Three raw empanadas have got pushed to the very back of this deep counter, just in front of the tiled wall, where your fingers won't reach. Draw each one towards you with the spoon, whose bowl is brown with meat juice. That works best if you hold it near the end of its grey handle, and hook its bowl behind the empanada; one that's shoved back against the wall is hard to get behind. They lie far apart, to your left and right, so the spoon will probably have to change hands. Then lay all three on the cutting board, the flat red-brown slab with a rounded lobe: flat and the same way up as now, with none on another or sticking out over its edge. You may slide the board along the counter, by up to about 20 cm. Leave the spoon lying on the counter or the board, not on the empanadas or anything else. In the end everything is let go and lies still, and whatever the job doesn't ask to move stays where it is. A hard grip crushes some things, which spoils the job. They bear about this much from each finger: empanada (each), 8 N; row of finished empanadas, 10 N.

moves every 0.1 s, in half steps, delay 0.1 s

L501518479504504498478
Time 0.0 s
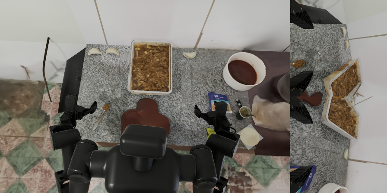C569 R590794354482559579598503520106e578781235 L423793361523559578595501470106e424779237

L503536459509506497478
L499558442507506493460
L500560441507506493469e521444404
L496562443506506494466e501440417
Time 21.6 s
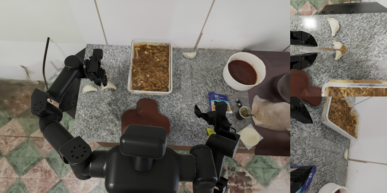C569 R590794354482559579598503520106e578781235 L441797384500600506600500495017e396734319

hold
L526494493514504500490
L552488486530506498490
L569486478535510494490
L567488477537510495490e461494458
L567490477534510496490e468490468
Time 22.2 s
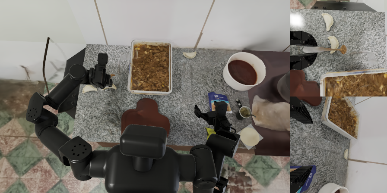C569 R590794354482559579598503520106e578781235 L453794382503595530600499491017e392736313

L567492474531510496490
L570496476527510496490
L572500477522510495490
L574502481519508496490
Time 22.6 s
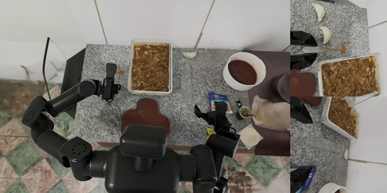C569 R590794354482559579598503520106e578781235 L468792378508586551599500485017e390739310

L575506480517508496490
L572510480512508496490
L571512482509508497490
L571512486507508497490e535522523
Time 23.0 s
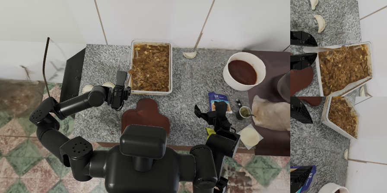C569 R590794354482559579598503520106e578781235 L481793376512580558598499480017e395744312

L572514485507508497490e539520525
L569510490508508498490
L570512488506508499490
L569512490506506499490
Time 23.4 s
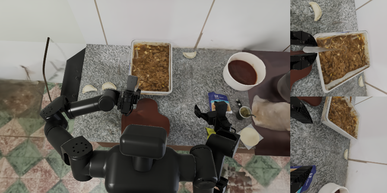C569 R590794354482559579598503520106e578781235 L495795373517577561597499475017e403749316

L570514488506506499490
L570516488504508498490
L567516489507508497490
L567514489507506497490
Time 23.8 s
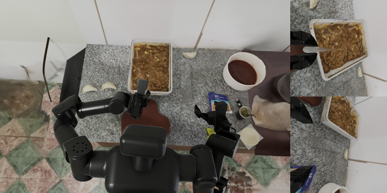C569 R590794354482559579598503520106e578781235 L511797371522573565595499469017e415755320

L572516485504506498490
L570514488506506499490
L567514489506508499490
L567516489506508499490
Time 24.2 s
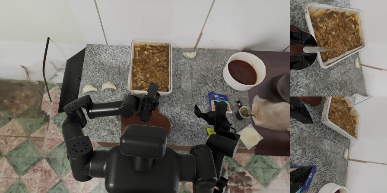C569 R590794354482559579598503520106e578781235 L526799369526570567594499465017e425759322

L569514490507506497490
L570514488507506497490
L570516488506508499490
L567522489506508499490
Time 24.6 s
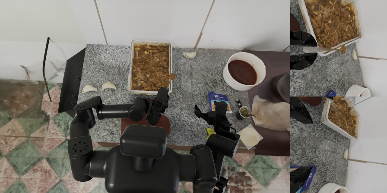C569 R590794354482559579598503520106e578781235 L540801367530566569592500460017e436762322

L566526490506506499490
L554542490504504498490
L546554492504504498490
L525570495
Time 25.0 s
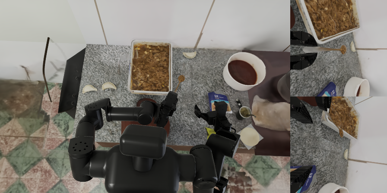C569 R590794354482559579598503520106e578781235 L550808366534563570590499457017e443765321

L515572495
L503576499e509532468
L501574498500502500490e507534464
L498574499
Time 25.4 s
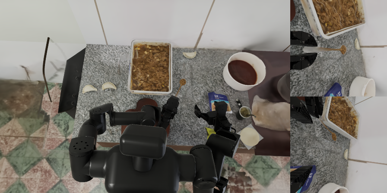C569 R590794354482559579598503520106e578781235 L552824366535562570590500456017e446770316

L500562500
L499548497
L500538496
L501532498
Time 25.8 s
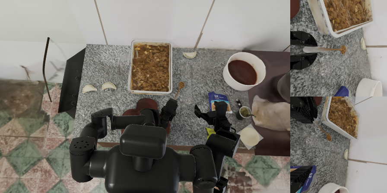C569 R590794354482559579598503520106e578781235 L552832366534562570590500456017e447772313

L501528498
L501524498
L502520497
L502516497
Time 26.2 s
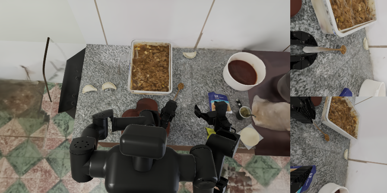C569 R590794354482559579598503520106e578781235 L552836366534562570590500456017e448773311

L501514498
L501514498
L502514497e504510486
L502512497e504510486
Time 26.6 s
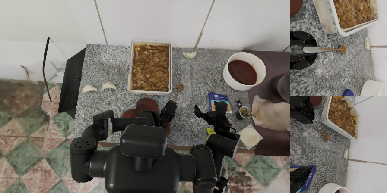C569 R590794354482559579598503520106e578781235 L552839366534562570590500456017e449774310

L501508498
L500504500
L499504497
L499504497
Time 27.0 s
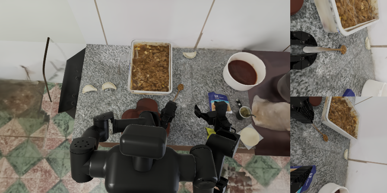C569 R590794354482559579598503520106e578781235 L552840366534562570590500456017e449775309

L499504497
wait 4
L500500500502500501524
L500500500502500501524
L500500500500500500520
L500500500500500500508
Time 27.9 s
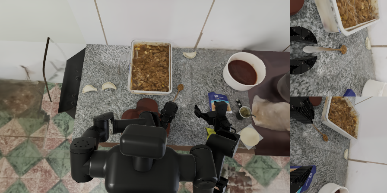C569 R590794354482559579598503520106e578781235 L552840366534562570590500456039e449775309

hold
hold
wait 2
L498468499
L497438501
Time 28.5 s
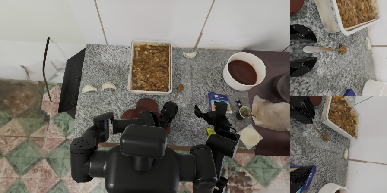C569 R590794354482559579598503520106e578781235 L551839365534563570590501456040e447774310

L482428505499506502505
L462438504497510505505
L445450507496512509509
L445454505496514509506
